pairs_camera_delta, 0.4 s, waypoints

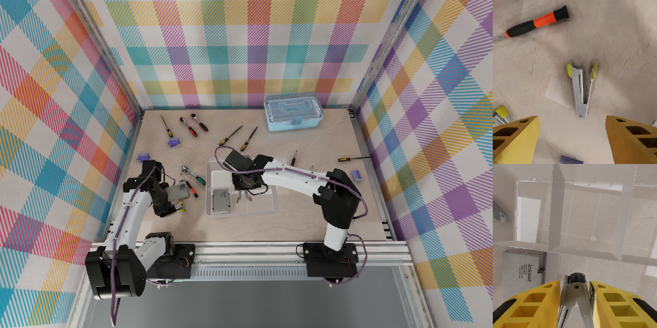R -16 77 927, -20 23 95, 97 -9 22, 26. L -301 148 909, 3 34 94, 39 86 -33, 58. Camera 950, -1 -51 -86

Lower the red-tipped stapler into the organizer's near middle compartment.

R: position x=+2 y=+12 z=+5 rotation rx=-5.0 ry=+3.8 rz=+2.6 grip=-14 | L: position x=-10 y=+8 z=+2 rotation rx=-0.7 ry=-2.7 rz=-0.2 grip=+1
